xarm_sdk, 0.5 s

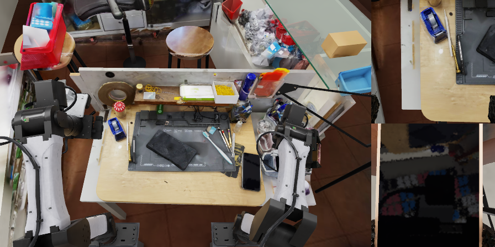R 215 -470 246, -7 -83 -55, 96 -21 20, 77. L 274 279 313, 46 0 -89, -3 -100 -2, 94. Camera -88 -15 932, 52 -2 -85, -1 -100 2
right.set_servo_cartesian([214.9, -469.9, 245.9, 159.9, 53.8, 61.0])
right.set_gripper_position(695)
left.set_servo_cartesian([273.8, 278.6, 312.5, -179.0, -27.7, -2.4])
left.set_gripper_position(850)

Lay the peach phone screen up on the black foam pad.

right.set_servo_cartesian([237.1, -410.7, 234.1, 158.2, 38.8, 59.6])
right.set_gripper_position(644)
left.set_servo_cartesian([273.8, 278.6, 312.6, -179.0, -27.7, -2.4])
